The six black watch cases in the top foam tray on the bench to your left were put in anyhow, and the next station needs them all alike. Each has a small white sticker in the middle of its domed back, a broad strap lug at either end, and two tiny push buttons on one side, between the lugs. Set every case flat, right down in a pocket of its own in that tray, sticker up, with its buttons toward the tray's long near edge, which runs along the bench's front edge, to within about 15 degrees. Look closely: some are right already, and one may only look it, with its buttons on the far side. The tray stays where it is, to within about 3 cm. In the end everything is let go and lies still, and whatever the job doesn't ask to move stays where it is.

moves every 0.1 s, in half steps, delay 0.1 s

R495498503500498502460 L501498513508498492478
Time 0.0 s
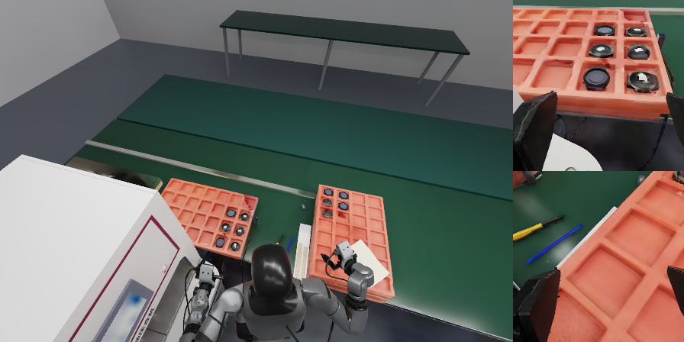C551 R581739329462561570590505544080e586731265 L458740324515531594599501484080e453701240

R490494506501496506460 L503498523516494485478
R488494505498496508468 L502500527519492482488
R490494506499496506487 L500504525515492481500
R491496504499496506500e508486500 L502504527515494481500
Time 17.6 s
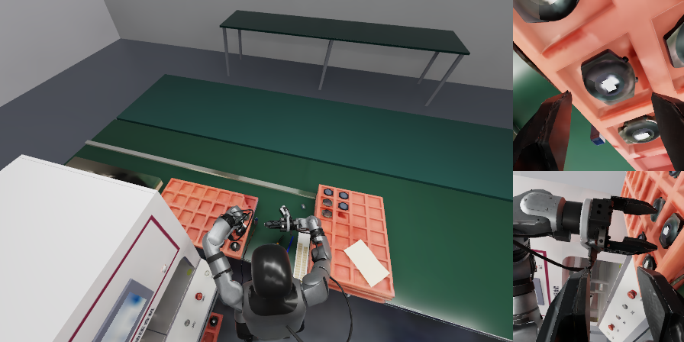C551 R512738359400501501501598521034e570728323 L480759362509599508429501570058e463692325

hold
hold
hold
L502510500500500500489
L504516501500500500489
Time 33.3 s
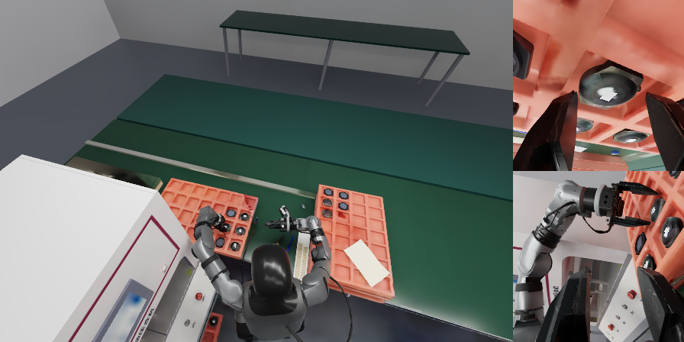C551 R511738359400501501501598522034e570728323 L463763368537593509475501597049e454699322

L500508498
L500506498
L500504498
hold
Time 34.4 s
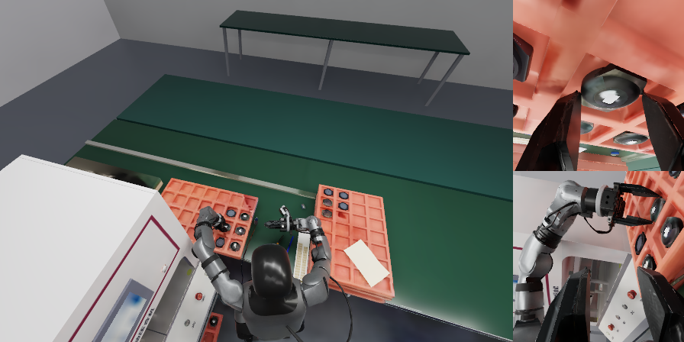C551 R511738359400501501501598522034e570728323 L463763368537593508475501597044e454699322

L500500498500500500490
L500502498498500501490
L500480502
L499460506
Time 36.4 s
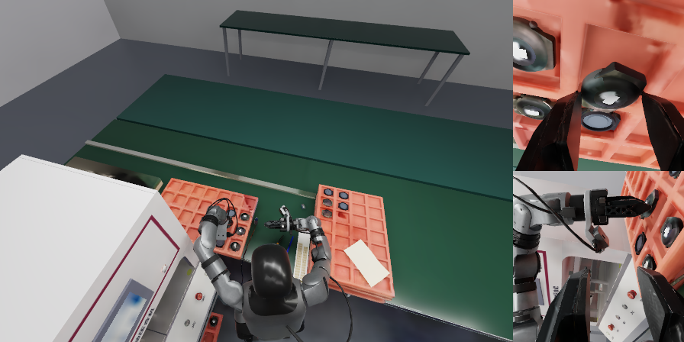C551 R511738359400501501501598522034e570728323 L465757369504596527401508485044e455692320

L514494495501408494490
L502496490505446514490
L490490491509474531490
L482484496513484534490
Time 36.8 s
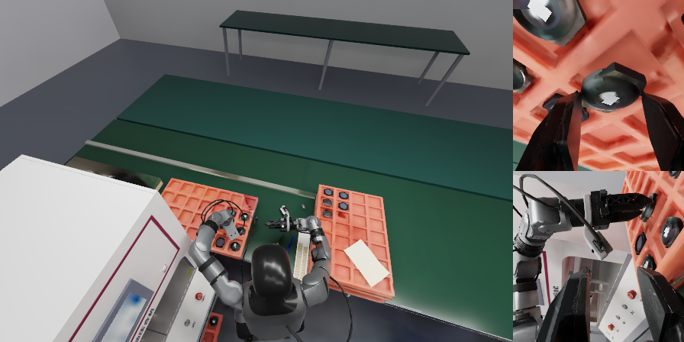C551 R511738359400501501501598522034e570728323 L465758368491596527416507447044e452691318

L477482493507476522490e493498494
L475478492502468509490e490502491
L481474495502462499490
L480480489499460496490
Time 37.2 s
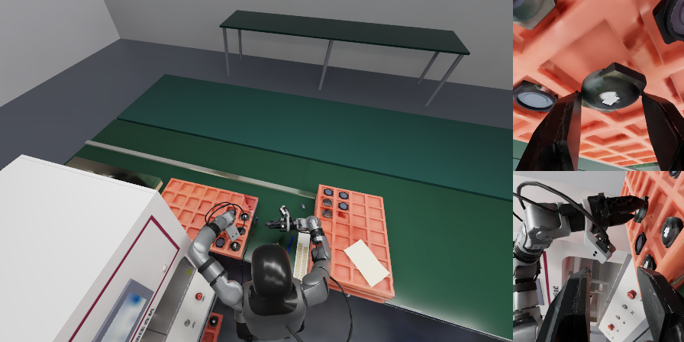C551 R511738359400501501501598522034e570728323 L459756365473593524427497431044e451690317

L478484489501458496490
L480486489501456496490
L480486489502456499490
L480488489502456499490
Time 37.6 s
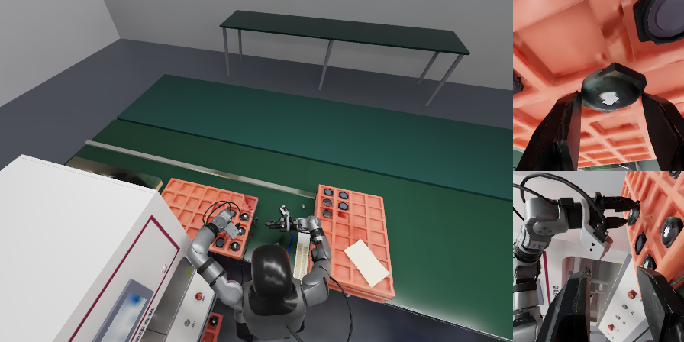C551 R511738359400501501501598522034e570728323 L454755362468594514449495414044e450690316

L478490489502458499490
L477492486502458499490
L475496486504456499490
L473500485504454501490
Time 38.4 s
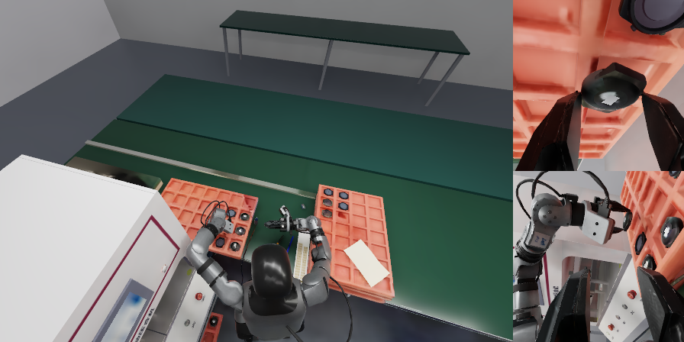C551 R511738359400501501501598522034e570728323 L444755356463593497499497400044e450692316

L482506490504470501490
L487506493504476501490
L489504495503480503490
L488504497503482503490
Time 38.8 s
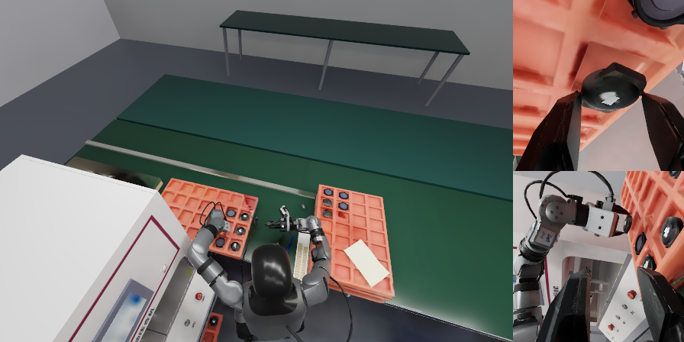C551 R511738359400501501501598522034e570728323 L441757354462592492516498401044e450693317

L490504498503482503490
L490504498504484501490
L496500501504492501490
L501498504
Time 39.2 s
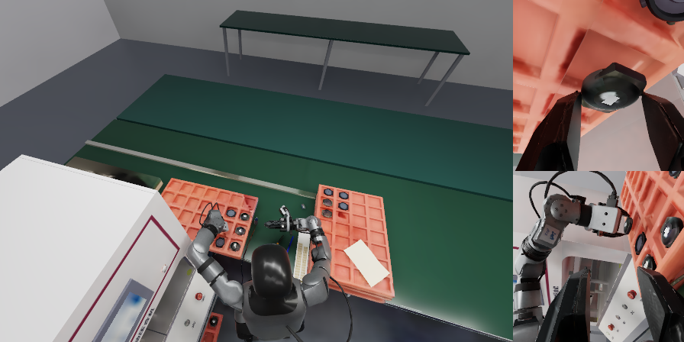C551 R511738359400501501501598522034e570728323 L439758353462592488525498403044e450694317

L503498505
L503498505
L503498505
L503496505
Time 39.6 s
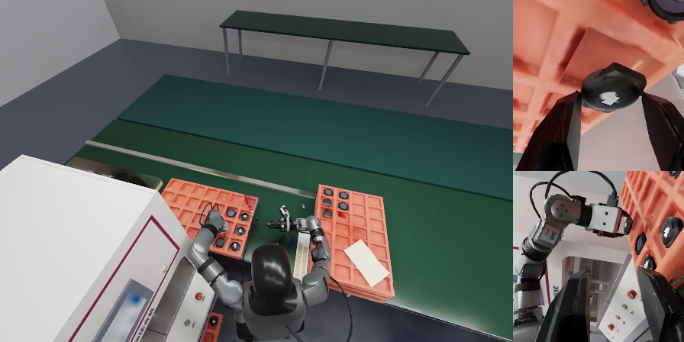C551 R511738359400501501501598522034e570728323 L439758353462592488526499403044e450694317

L503498505
L501498502
hold
hold
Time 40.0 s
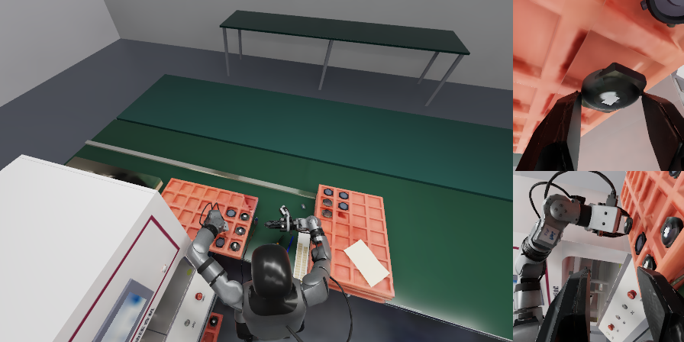C551 R511738359400501501501598522034e570728323 L440758353462592489526499403044e450694317

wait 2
L498508501
L498516501
L498516500
L500514500
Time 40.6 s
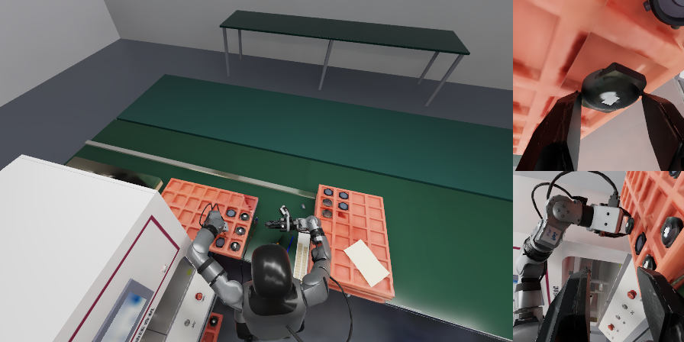C551 R511738359400501501501598522034e570728323 L439759353462592490525499403044e450695317

L502516500
L502520499
L502518500
L502514500
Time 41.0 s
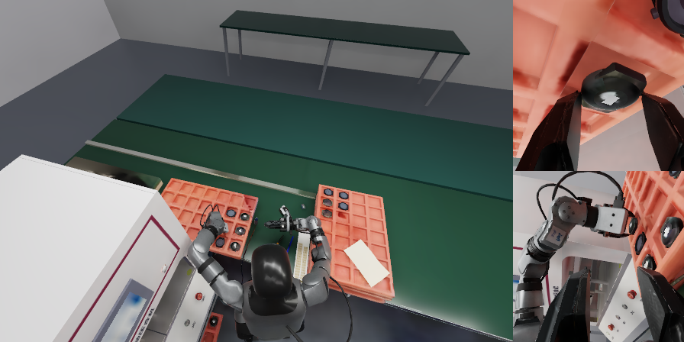C551 R511738359400501501501598522034e570728323 L439762353461592490525500403044e450696318

L502512499
L504510499
L505508497
L503506497
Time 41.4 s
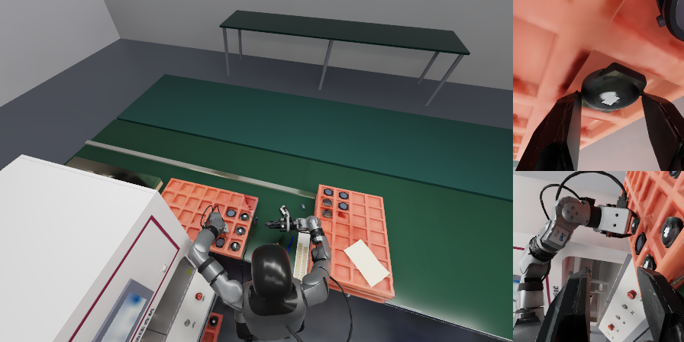C551 R511738359400501501501598522034e570728323 L439763354461592490525500403044e450697318

L503504497
L503504497
L501504496
L501504496
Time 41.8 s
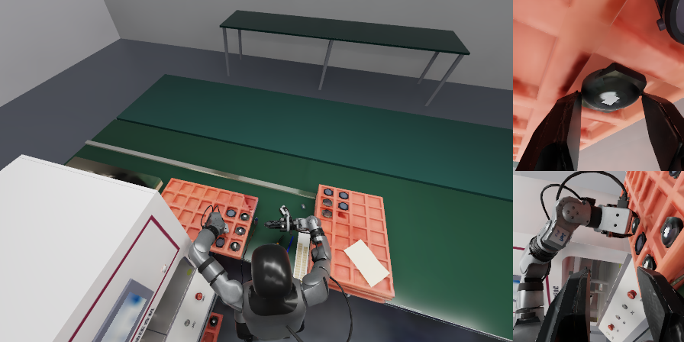C551 R511738359400501501501598522034e570728323 L439763354461592490525500403044e450697318

hold
hold
L500502498498498500514
L500502498498498500507
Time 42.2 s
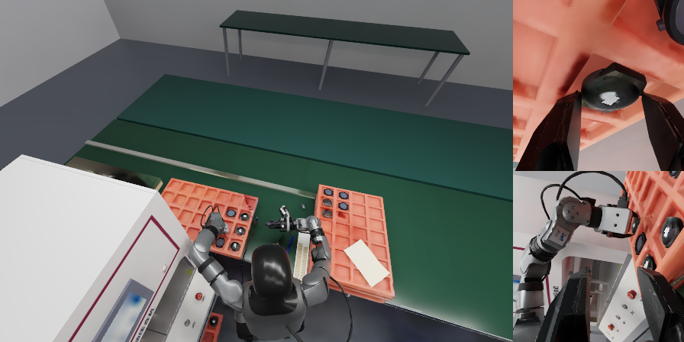C551 R511738359400501501501598522034e570728323 L439763353462592490526500403047e450697318

hold
hold
hold
hold
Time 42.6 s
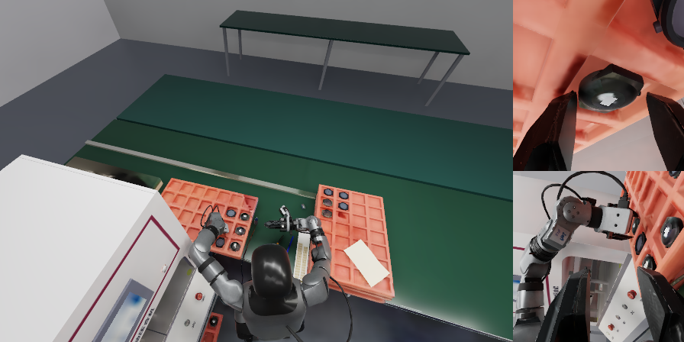C551 R511738359400501501501598522034e570728323 L439764353462592489527499404050e450697318

hold
L499488504
L499476504
L499472506
L499466506
L495464503
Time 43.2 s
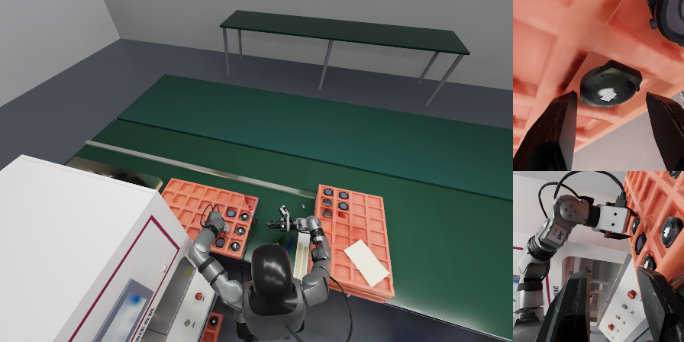C551 R511738359400501501501598522034e570728323 L440762353463592488526498403050e450696318

L496476501
L498492500
R501496502499502498500 L508492502500494490508
R503492507 L514486503497486477508
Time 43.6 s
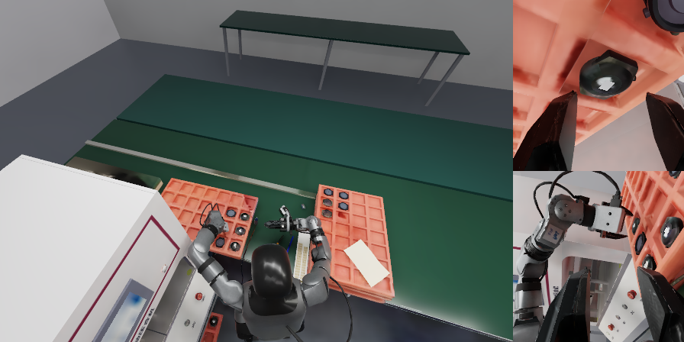C551 R511738359400501501502598521034e570728323 L440760353463592488526498403052e450695318

R504486509499502498500 L524486502496478466500
R505488512501504496500 L529486501496474464500
R505488512499504494500 L533488498498472467500
R506488510501504494500 L536490496501472471500
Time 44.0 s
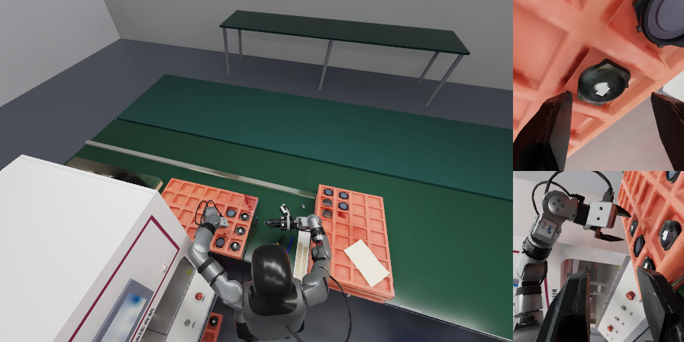C551 R512736361400504502504598521034e570727324 L443758354480597483536491407057e450696318

R504490507 L526492496500478482500
R504492507 L522494493503478486500
R504492507500502498500 L523496491505478489500
R504494507 L527496492505480489500
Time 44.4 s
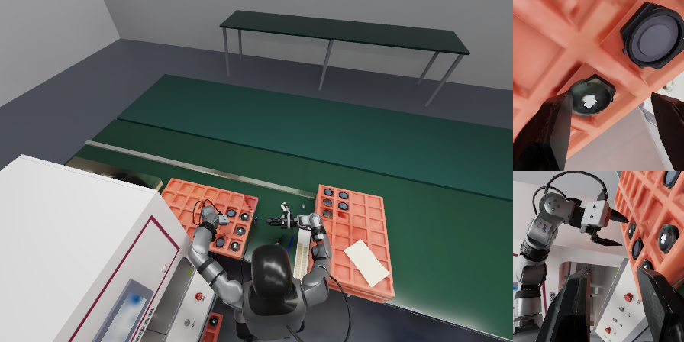C551 R512735362400506503507597522034e570726324 L448757353494598482548487413057e449696317

R504494507499504496500 L526496494506482493500
R504492507 L522496495507484496500
R504490507501502496500 L520496494507484496500
R504492507 L519494496507486496500
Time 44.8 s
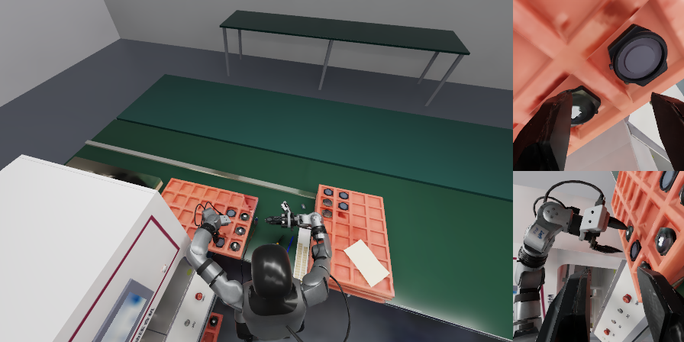C551 R513734363401509505510597522034e570725325 L452758351498599485556489418057e448695316

R504494507 L517494496507488497500
R504496507499502498500 L515494495507488497500
R505500505 L515494495507490497500
R503500503499502496500 L515496495506490499500
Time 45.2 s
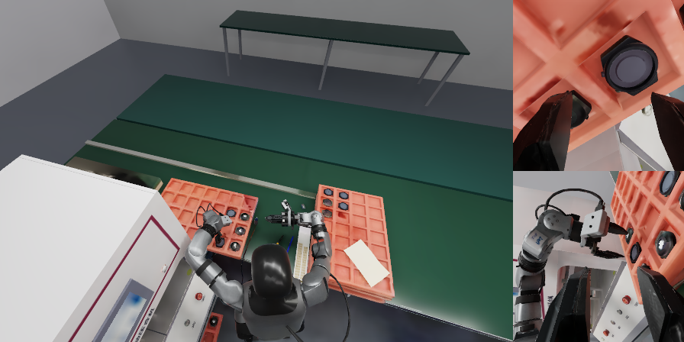C551 R513733364401510505511597522034e570724326 L454758351499599488560491421057e448695315

R503496505 L515496495506492499500
R503494505 L514498495504492499500
R503496503 L509496496502494499500
R503502503501502496500 L509498496504494499500
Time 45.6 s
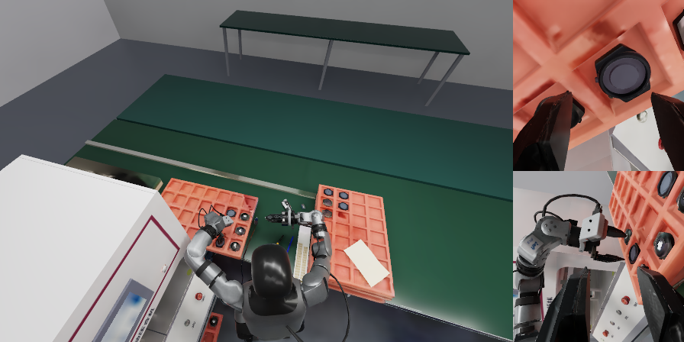C551 R513733365401511506512597522034e570724326 L456758350499600492564494424057e447695315

R503500503 L509498496504492499500
R503496505 L512498495504492499500
R503496505500502498500 L512498495506492499500
R503498505 L514498493506492499500
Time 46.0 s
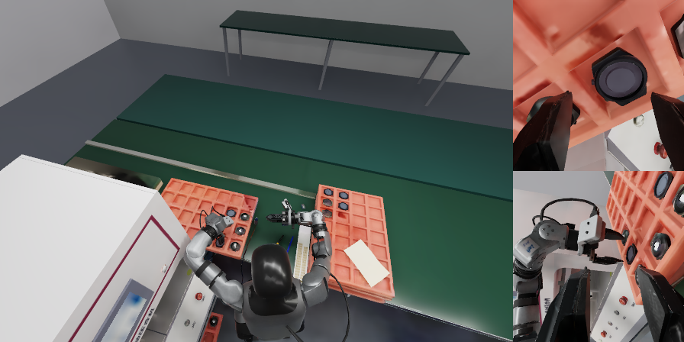C551 R514732365401512507513597522034e570723326 L457759350499600495567497426057e447696314

R503500505 L514498493506492499500e499494496
R503496505500502498500 L514496495504492499500e500492498
R501498502 L510496494
L504492499
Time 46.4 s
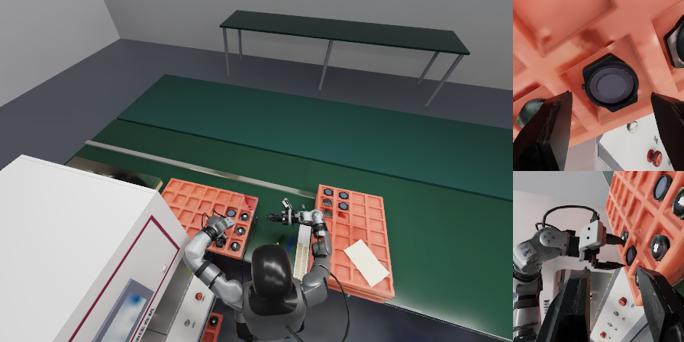C551 R514733366401514507515596522034e570723326 L458760349498600497571499429057e446696314

L506492501
L503490503
L503490503
L503490503
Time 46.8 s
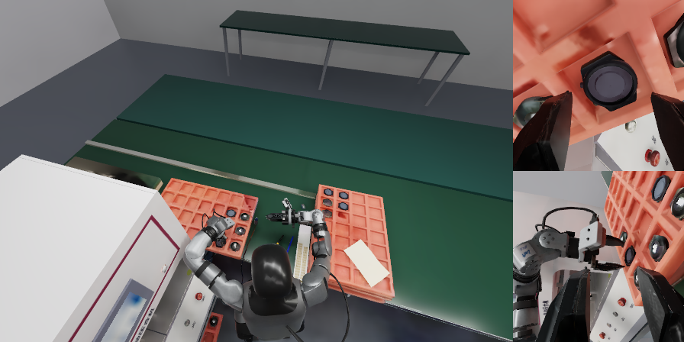C551 R514732366401514508515596522034e570723326 L458759349498600497571499430057e446696314

L501494502
L502496500
hold
hold
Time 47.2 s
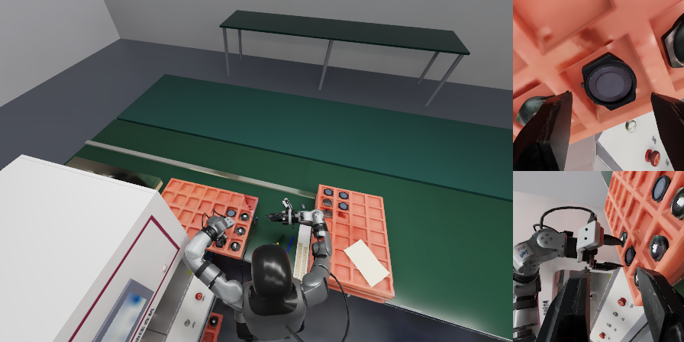C551 R514732366401514508515596522034e570723326 L458759349499600498571499429057e446695314

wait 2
L500508500502500500491
L500516498502498500491
L499518498500498500495
L497522493
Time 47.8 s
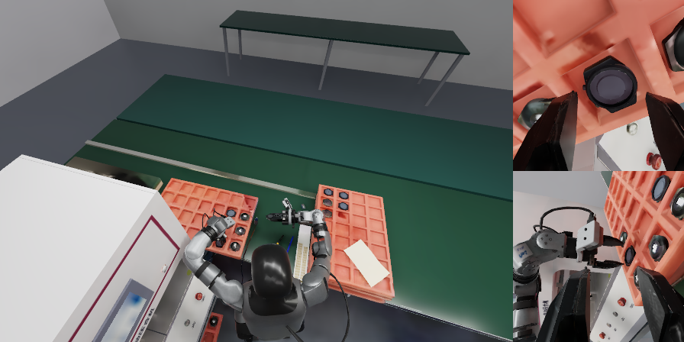C551 R514732366401514508515596522034e570723326 L459759350499600500571501430049e446696314

L497522495
L499526496
L501522496
L501518496
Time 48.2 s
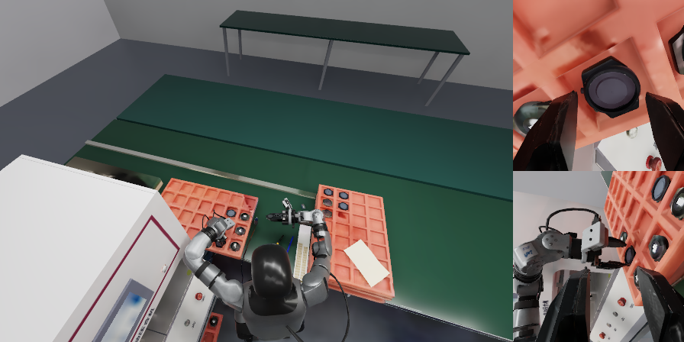C551 R514732366401514508515596522034e570723326 L458762349498600499572501430049e446697314

L499514496
L499512496
L501510496
L499510496
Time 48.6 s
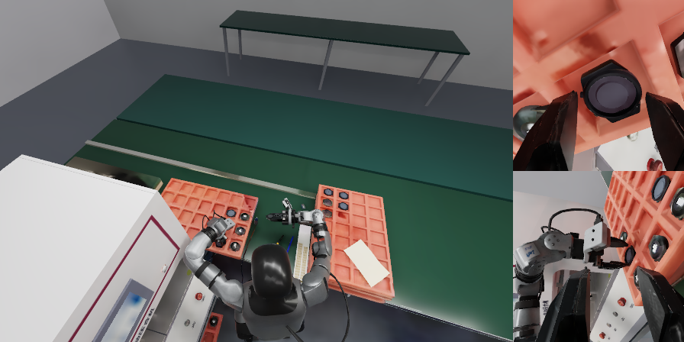C551 R514732366401514508515596522034e570723326 L458762349499600499572501430049e446698314

L499510494
L499506496
hold
hold
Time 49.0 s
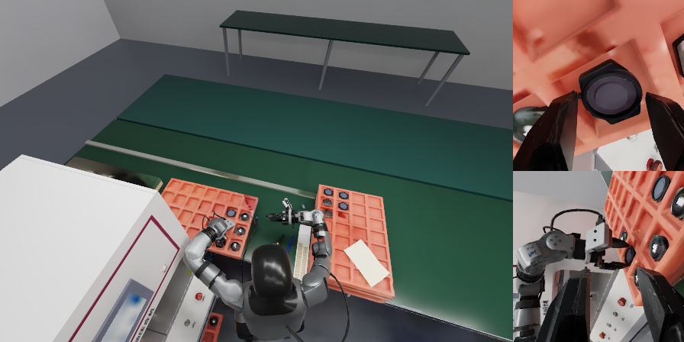C551 R514732366401514508515596522034e570723326 L458763349498600498572500430049e446698314

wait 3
L500500500500500500484
L500500500500500500484
L500500500500500500489
L500500500500500500490
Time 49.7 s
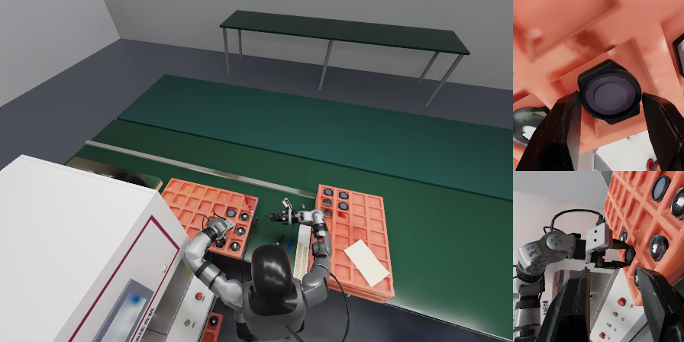C551 R514732366401514508515596522034e570723326 L458763349498600498572500430044e446698314

L500500500500500500490
L500488502
L501476502
L499466506
L494468509
L493472504
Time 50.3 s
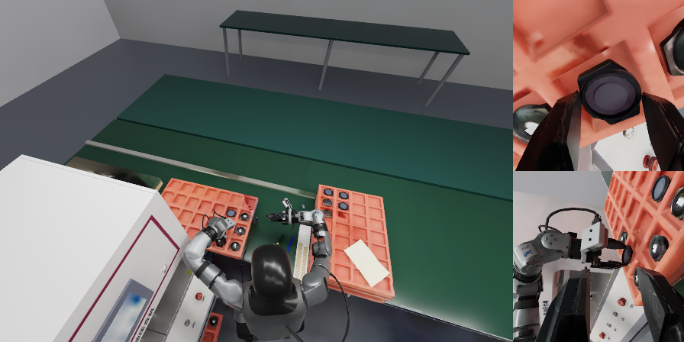C551 R514732366401514508515596522034e570723326 L459760349500600498571498430044e446696314

L493472503
L494482501
L494496501
R494500501 L500492508501502504490
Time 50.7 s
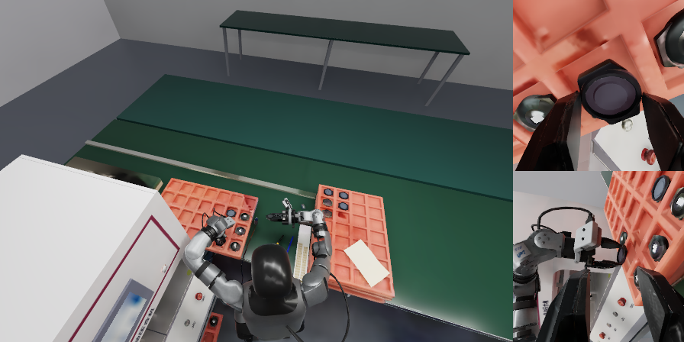C551 R514732366401514508515596522034e570723326 L459758349500600497571498430044e447694314

R489502502 L508484516497506505490
R483500502 L509476521494506509490e535472525
R483500502 L504472526497506512490e536470523
R483500502 L503474521496504509490
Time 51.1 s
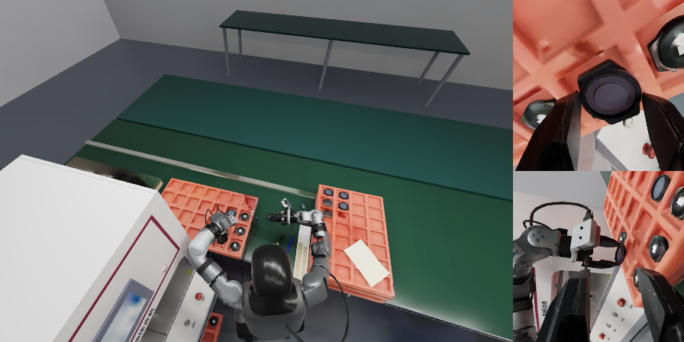C551 R512733366401515508516596521034e569723326 L461755352495600495568500427044e451692317

R481498504 L508478518495506505490
R481498504 L506472526498508508490
R481496502 L504470526500508508490
R483498502 L504470526503510507490
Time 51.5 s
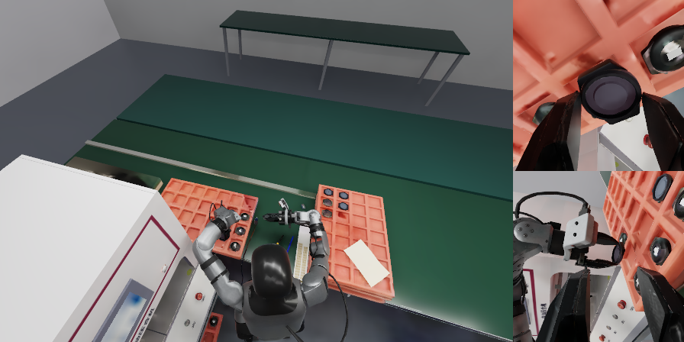C551 R510734366401515508516596521034e568724327 L465752353493599489564496423044e456690320

R481496502 L506470526503510505490
R481500502 L508470529503510505490
R481498502 L508470529503510505490
R481498504e479508503 L508470529505512503490
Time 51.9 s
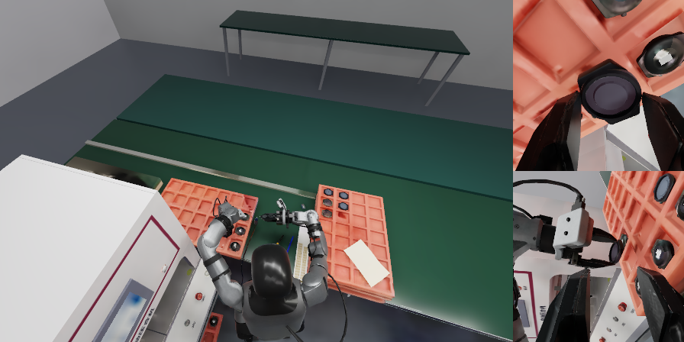C551 R507734366401514508516596521034e566725327 L467750356492599488559495419044e460688322

R481498504e479508503 L508468529508514502490
R483502504 L510468529508514500490
R487502503 L508468527508514502490
R481502502 L510470527510516500490
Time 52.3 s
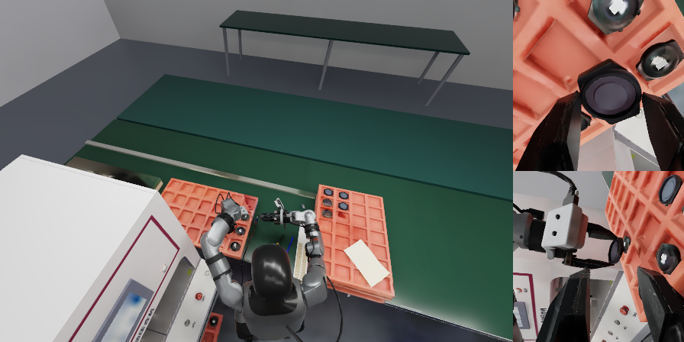C551 R504734366401514508515597521034e563726327 L471746360493599490550495414044e463687323

R481500502 L512470528513518497490
R479500501 L516470528515520495490
R481502502 L514470526515516495490
R479502501 L514470526518518494490
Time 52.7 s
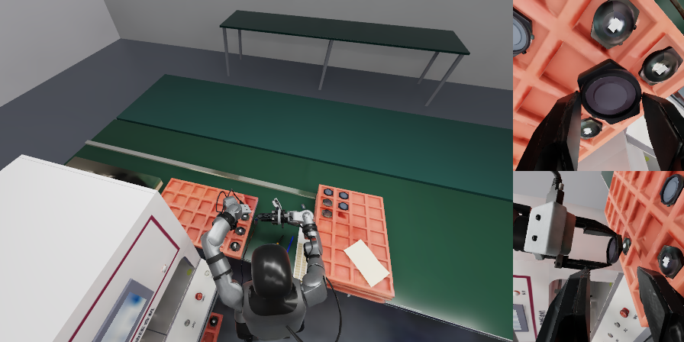C551 R501734367401513508515597521034e561727328 L474744362495600495540497408044e463686323

R477504503 L518470527520520492490
R477506503 L519472525520522492490
R475506502 L519474525523522491490
R473506500 L519474523525522490490
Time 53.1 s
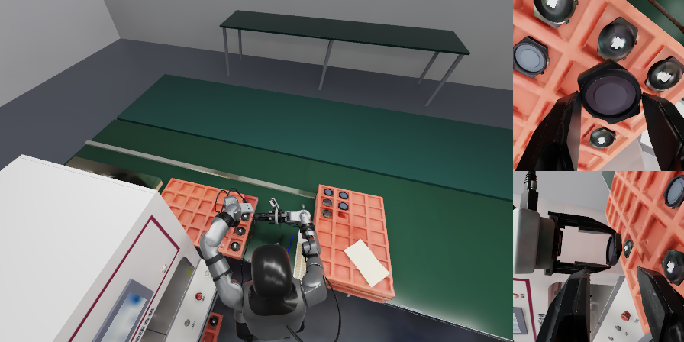C551 R498734367401513508515597521034e559727328 L478742365501600503529502404044e461685321

R475504500 L518476521523520491490
R477506501 L520476519523520491490
R477506501 L520478519523520489490
R475504500 L516478518523518489490
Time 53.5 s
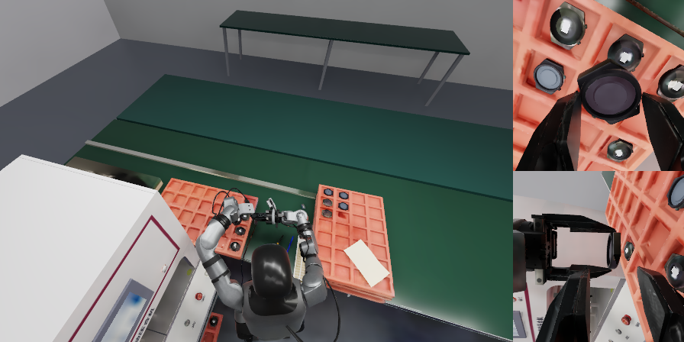C551 R495735368401513508515597521034e557727329 L480740367508599512520510402044e459685320

R481502502 L513482515518514492490
R484502500 L514486510511508496490
R482502498 L513490507506502499490
R482504498 L511490505
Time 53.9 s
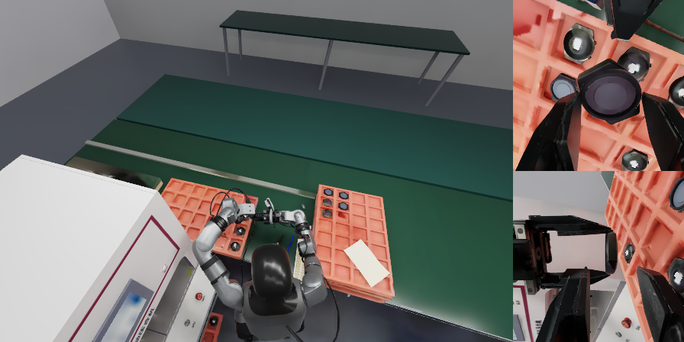C551 R493735368401513508515597521034e556726329 L483738368513597518513517402044e456685318

R482504500 L511490505
R484504500 L509490504
R484502498 L511488505
R484502498 L509488504
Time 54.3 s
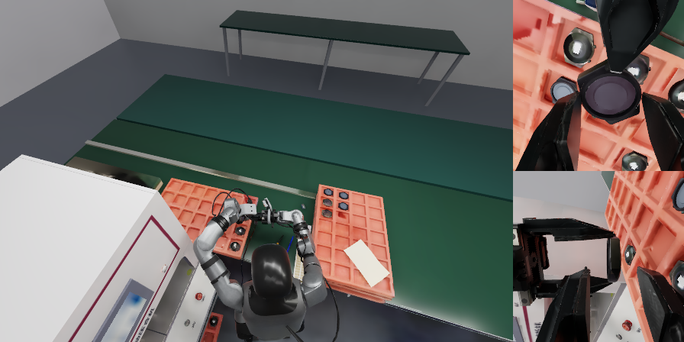C551 R491736368401514508515597521034e554726329 L484739368513597518513517402044e457685319

R484500498 L509488504
R484502498 L511486505
R484502498 L511486505
R484502496 L511486505
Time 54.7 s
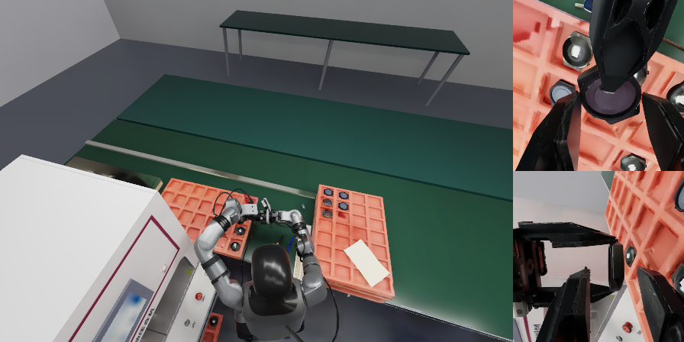C551 R489736368401514508515597521034e553726330 L486739368513598518513516402044e458685319

R484502498 L511484507
R484502498 L511484507
R486502497 L509484506
R490500498 L504482507506500499490
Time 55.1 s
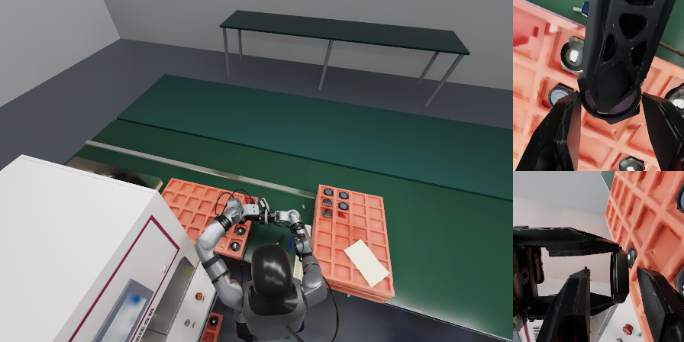C551 R487736369401514509515597521034e552726330 L487739368513598517513516402044e458685320

R495500497 L502484509
R495500497 L503484507
R495500497 L503484507
R495500497 L501488506
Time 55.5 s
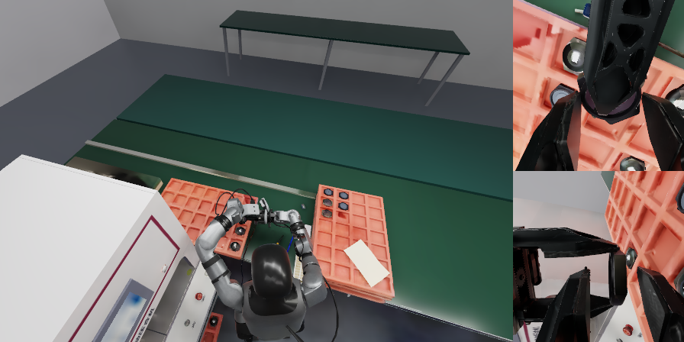C551 R487736369401514508515597521034e552726330 L487738368513597519512517402044e459685320

R495500497 L499492504
L499496504
hold
hold
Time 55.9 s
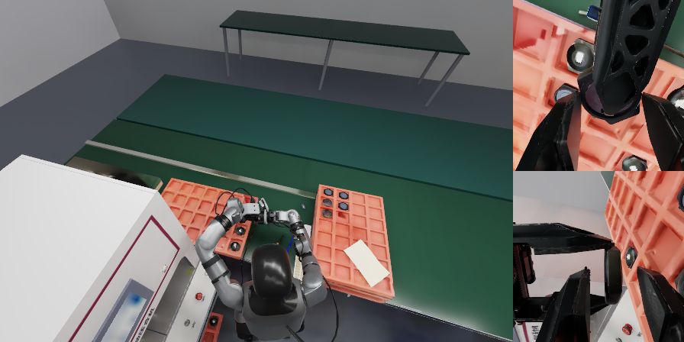C551 R487736368401514508515596522034e552725330 L487737369513597520513518402044e459684319

hold
hold
R500500500500500500466
R500500500500500500466
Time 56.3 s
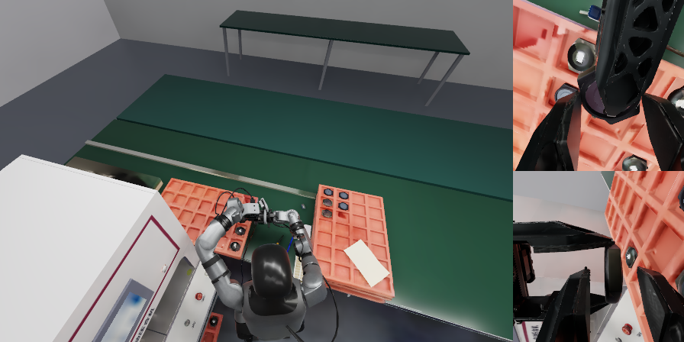C551 R486736368401514508515596522020e552725330 L487737369513597520513518403044e459684319

R500500500500500500480
R500498500500500500488
R500498500500500500488
R500498500500500500488
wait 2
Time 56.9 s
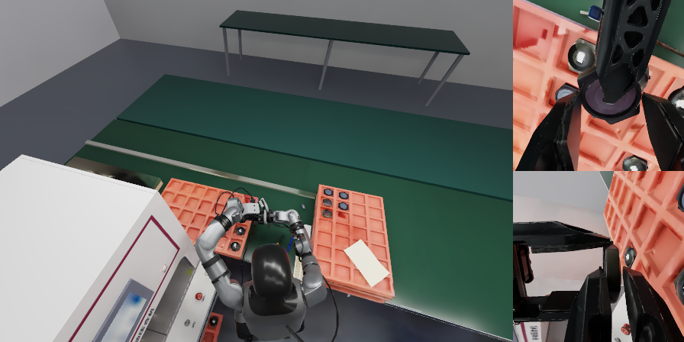C551 R486736368401514508516596522012e552725330 L487737369513597520513518403044e459684319

hold
hold
L500500500500500500531
L500500500500500500531
